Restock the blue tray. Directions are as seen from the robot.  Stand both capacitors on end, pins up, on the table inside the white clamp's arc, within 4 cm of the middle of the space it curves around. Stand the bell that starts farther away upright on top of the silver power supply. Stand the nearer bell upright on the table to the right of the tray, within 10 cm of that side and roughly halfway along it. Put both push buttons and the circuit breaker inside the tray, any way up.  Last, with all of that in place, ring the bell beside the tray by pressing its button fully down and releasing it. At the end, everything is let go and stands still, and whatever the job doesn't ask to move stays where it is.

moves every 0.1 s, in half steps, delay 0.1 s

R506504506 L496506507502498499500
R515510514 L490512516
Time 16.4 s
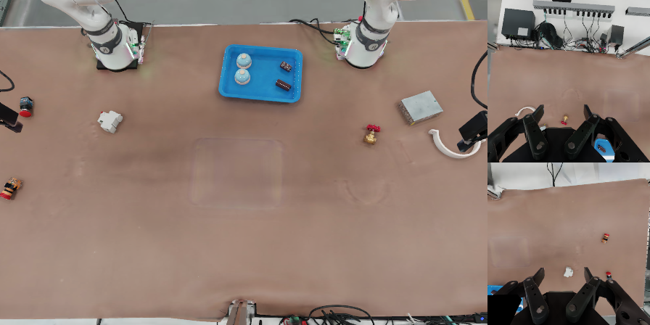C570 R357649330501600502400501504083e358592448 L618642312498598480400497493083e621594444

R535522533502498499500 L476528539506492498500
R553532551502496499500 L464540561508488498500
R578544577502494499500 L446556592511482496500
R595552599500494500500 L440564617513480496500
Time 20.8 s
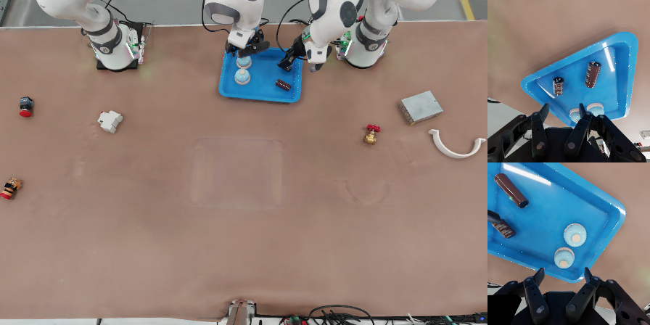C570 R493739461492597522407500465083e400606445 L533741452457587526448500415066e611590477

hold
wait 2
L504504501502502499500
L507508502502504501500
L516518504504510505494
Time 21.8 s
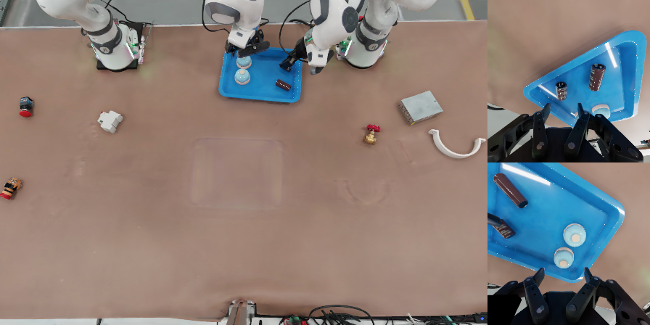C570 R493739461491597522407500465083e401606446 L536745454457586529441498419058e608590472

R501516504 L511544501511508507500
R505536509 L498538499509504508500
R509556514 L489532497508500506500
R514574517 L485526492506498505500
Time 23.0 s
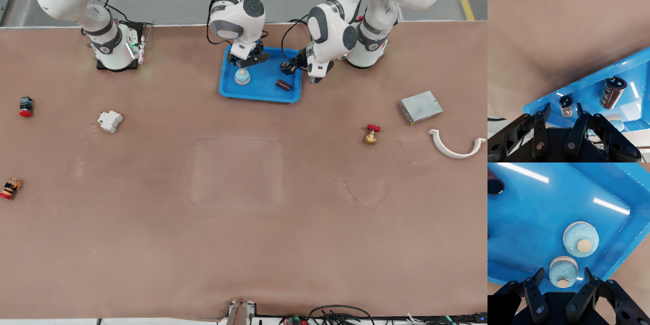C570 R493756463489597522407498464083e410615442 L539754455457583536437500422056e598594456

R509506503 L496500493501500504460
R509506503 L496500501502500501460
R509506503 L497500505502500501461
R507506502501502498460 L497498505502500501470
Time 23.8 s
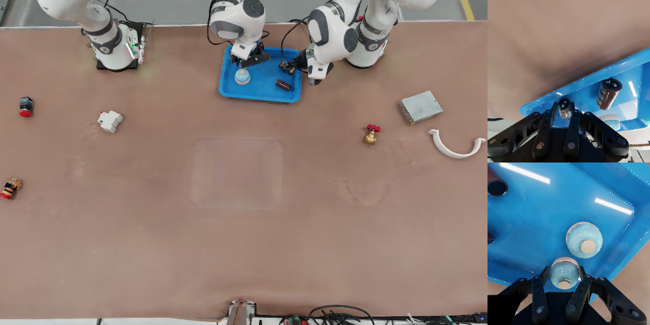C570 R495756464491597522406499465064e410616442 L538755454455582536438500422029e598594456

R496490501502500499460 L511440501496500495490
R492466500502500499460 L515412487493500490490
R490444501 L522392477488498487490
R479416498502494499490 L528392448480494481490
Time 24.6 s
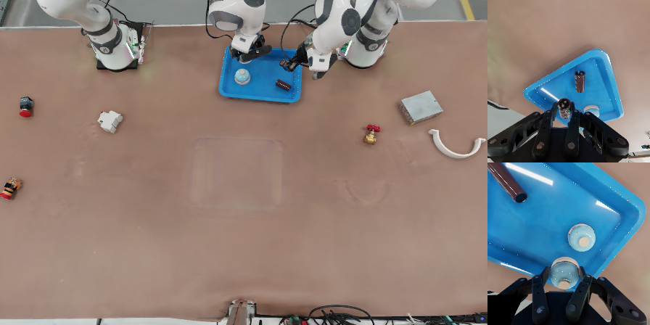C570 R494746462491597521409501459064e404610444 L538736440464589527440501420029e613590477

R373460476503442503490 L544476330480476469490
R360482474503434503490 L552480329480476469490
R355494471503430503490 L560484333480476470490
R358500472501432504490 L577488349482476468490
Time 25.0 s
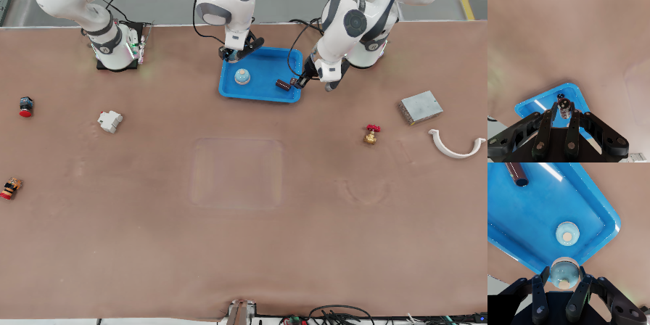C570 R480741458485597518425501434064e396603447 L547732415477596514449501414029e612590477

R366500472501436502490 L591490361482476468490
R384500475498444501490 L609490379481476466490
R399500477498452501490 L622488392481476466490
R428496482498468499490 L633488409483476464490
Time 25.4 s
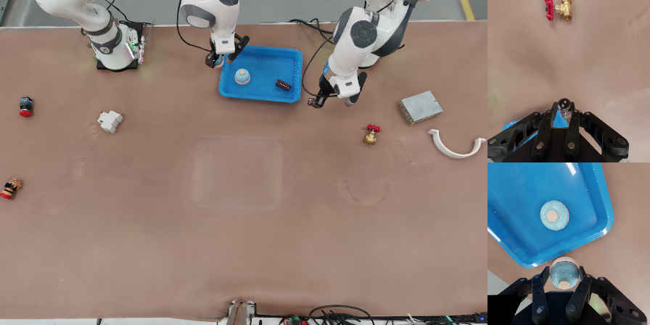C570 R464744454479597514449501414064e390599450 L564732395492600505459502409029e611590471

R452492487496480499490 L642486419483476464490
R470488492498490499490 L648486430484476461490
R479486494498494499490 L652484437484476461490
R482486495 L657484446483476459490
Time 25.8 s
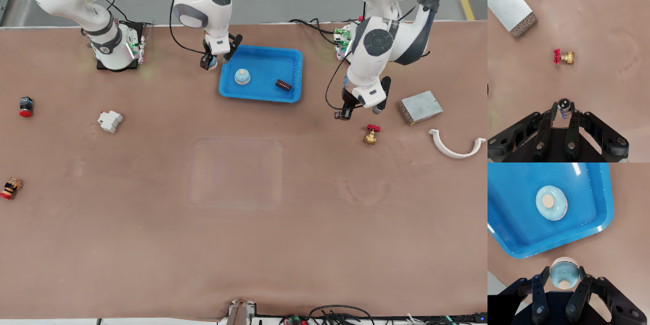C570 R458744453478597511457501410064e387597452 L588732383510599499470502405029e611590469

R481488493 L659482451485476459490
R482490495 L662484461485476457490
R487492498 L662486467487476456490
R492494502 L661490474488476455490
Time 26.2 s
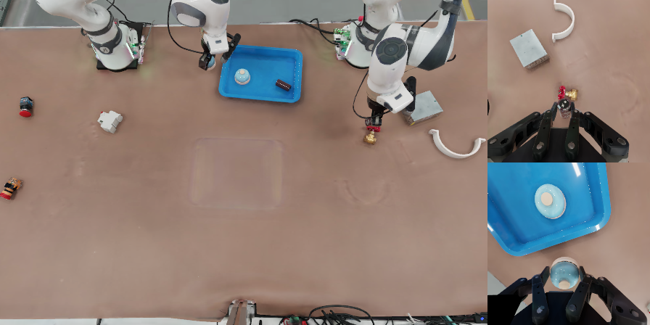C570 R457744452478597510459500409064e386596454 L615731377531595497482503402029e611590466

R499496504 L659492479488476455490
R503498503 L657498479490476455490
R505502503 L654502478490474453490
R503502503 L650506463492474452490
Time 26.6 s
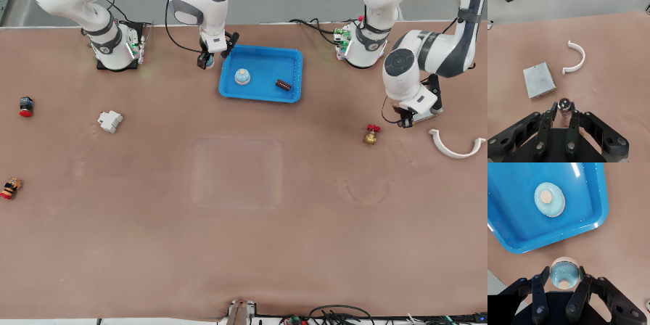C570 R456743452479597509459500409064e384595456 L643731377553585500495503400029e614590460

R503502503 L644510445494474454490
R502502501 L630516425495476457490
R502502501 L619524409494478460490
R502502501 L599528405494482466490
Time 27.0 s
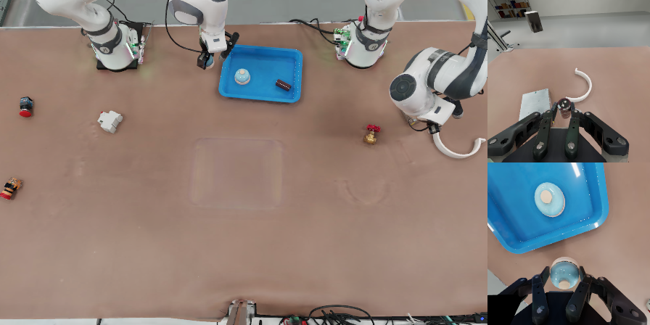C570 R456743452479597509459500409064e384595456 L667730374572569510510504401029e626594446

R502502501 L582528406495486470490
R502502501 L546518425494492479490
R502502501 L515504441490498486490
R502502501 L494490454488504489490
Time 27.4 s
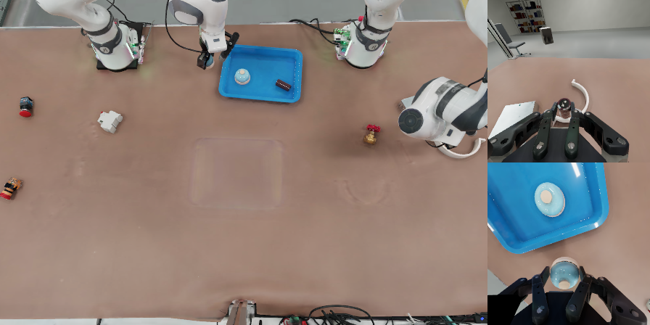C570 R456743452479597509459500409064e384595456 L681736367577560520521507402029e638602430

R502502501 L488476462486506490490
R502502501 L488470466486508490490
R502502501 L488472468486508490490
R504502501 L490476476489506491490
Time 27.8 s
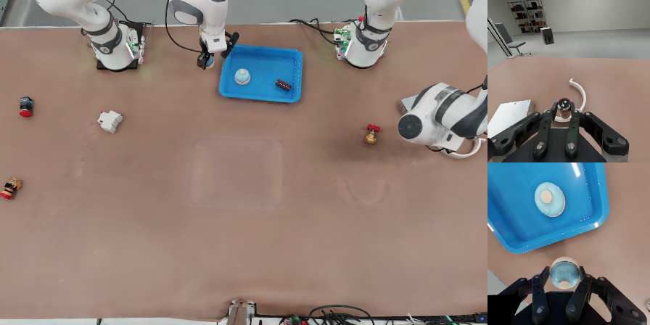C570 R456743452479597510459500409064e384595456 L681737364578559519520505402029e640604427

R504502501 L496480487492504494490
L501486496
L505494503
L506500506
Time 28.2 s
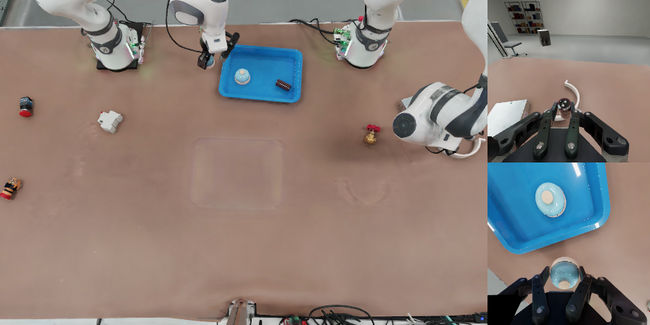C570 R456743453479597510459501409064e385596455 L680734361581557515518500402029e638604428

L502504508
L498506507
L495506506
L496504501
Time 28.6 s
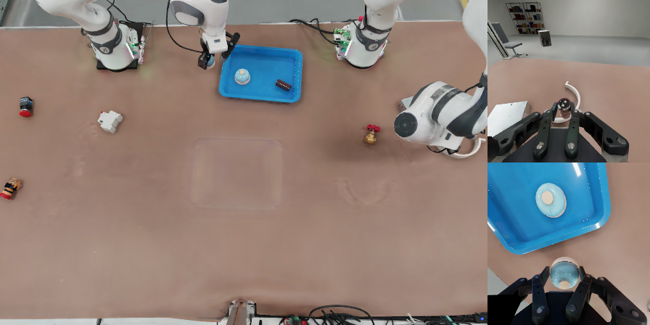C570 R456743453479597511458501409064e385596455 L681734362581557515519500402029e638603428

L498502499
hold
hold
hold
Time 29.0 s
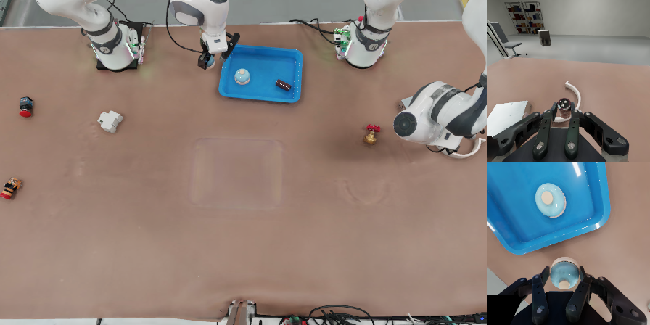C570 R456743453479597511458501409064e385596455 L680734362581557515518500402029e638603428

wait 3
R499506498 L509504501
R501512498 L518508503
R505528496 L540514507
R510542497 L557522510
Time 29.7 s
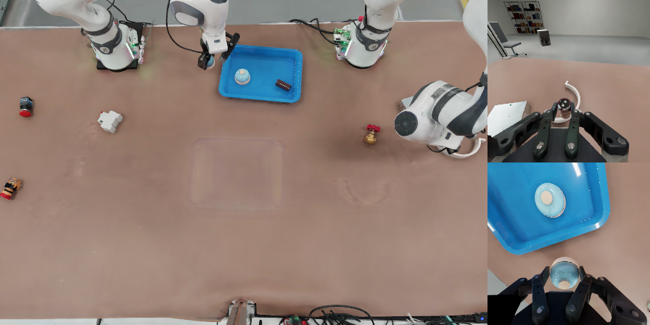C570 R456743452478597510459500409064e385596454 L682734362581557514518500402029e638603428

R513556500 L579532513
R516566504 L592538514
R514564506 L590550512
R512558507 L580560509
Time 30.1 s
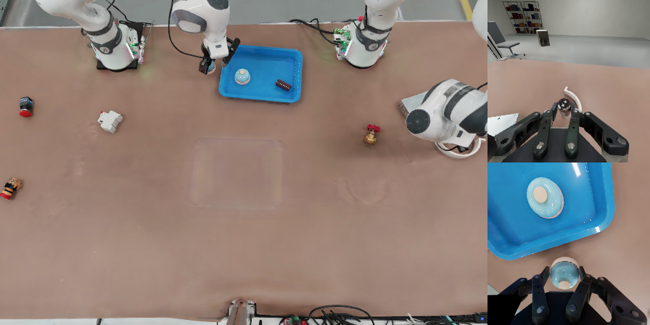C570 R456750451478597509460499408064e389599449 L693736364581557514517499402029e641604429

R512544507 L557570503
R512532505 L538578495
R509518503498502499519 L521576485
R509508503498502499519 L511572480
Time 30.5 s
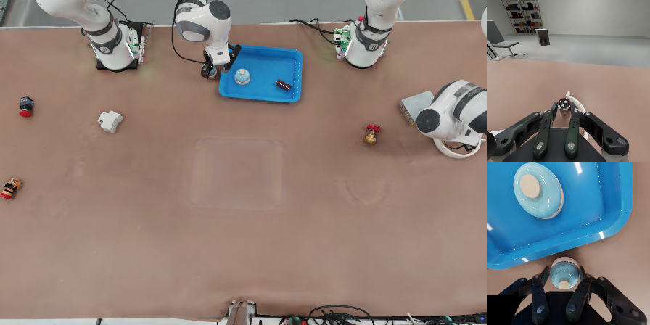C570 R457757451477597511460501409064e394603444 L702743367581557514517500402029e646606428

R507502502498502499519 L506560479
R507500502498502499514 L506548479
R503494503 L507534481
R499486502 L507524483
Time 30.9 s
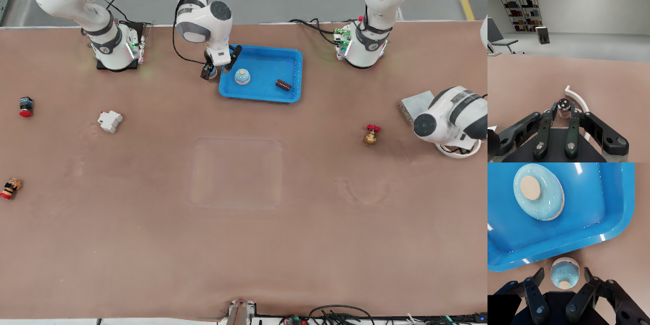C570 R458757451478597511460501409083e394603443 L702749367580558514517500402029e649610424

R495464504 L507518483501498498531
R489442504 L507516483501498498531
R470418492498506499500 L507516483501498498531
R451402477498510499500 L506516486501498498522
